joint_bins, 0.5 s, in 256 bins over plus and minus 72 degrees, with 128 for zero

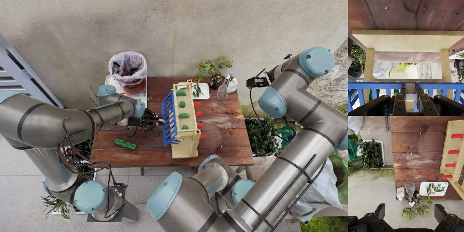R joints 44 -127 109 -94 -69 -42, 376 -366 428, 49 1 -87, 0 100 1, 88. L joints 68 -76 120 -12 -210 -152, 374 49 156, 7 -96 -26, 100 7 0, 20. Camera -134 -17 1036, 52 0 -85, 0 -100 0

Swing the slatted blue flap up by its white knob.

128 128 128 128 128 128 255 131 121 116 161 127 142 40
